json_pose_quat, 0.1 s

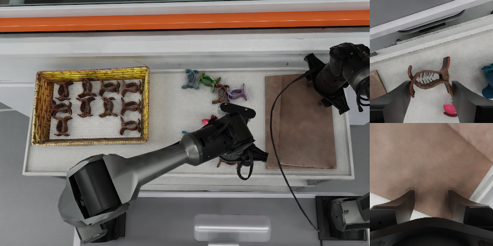R 311 -270 -59, 4 2 -100, 90 44 5, 51. L 149 -33 -13, 1 -1 -100, 31 95 0, 53. Camera 3 0 846, 25 8 -96, -2 -100 -9
{"right": {"position": [0.311, -0.270, -0.059], "rotation": [0.014, 0.528, 0.849, 0.019], "gripper": 0.051}, "left": {"position": [0.149, -0.033, -0.013], "rotation": [0.004, 0.157, 0.988, -0.002], "gripper": 0.053}}

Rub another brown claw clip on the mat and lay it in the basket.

{"right": {"position": [0.300, -0.273, -0.062], "rotation": [0.000, 0.521, 0.854, 0.003], "gripper": 0.050}, "left": {"position": [0.149, -0.033, 0.010], "rotation": [0.021, 0.157, 0.987, -0.029], "gripper": 0.012}}
